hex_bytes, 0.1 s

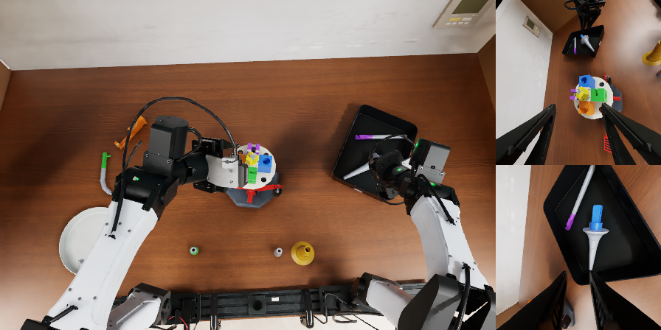R 338 784 307, -9 80 59, 46 56 -69, 32. L -29 652 267, 70 60 38, 1 53 -85, 63. Camera 903, 0 93 37, 100 0 0

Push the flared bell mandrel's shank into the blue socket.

7D882E8807D77D8807A8F7FD8547FF8438358D2530
